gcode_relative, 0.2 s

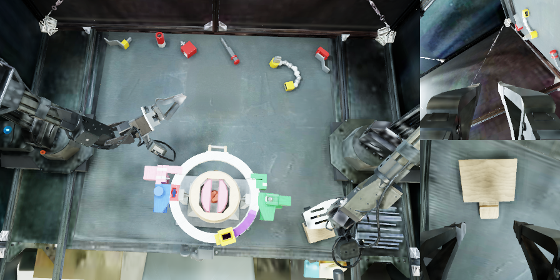R -193 -314 65, -1 0 -100, -28 96 0, 59. L 85 80 211, 50 -87 0, 43 25 -87, 22. Camera -254 -10 1008, 27 1 -96, 4 -100 0

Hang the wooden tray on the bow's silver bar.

T1 G91 G1 X-0.4 Y0.9 Z1.1 A0.2 B0.1 C-0.1 S59.1
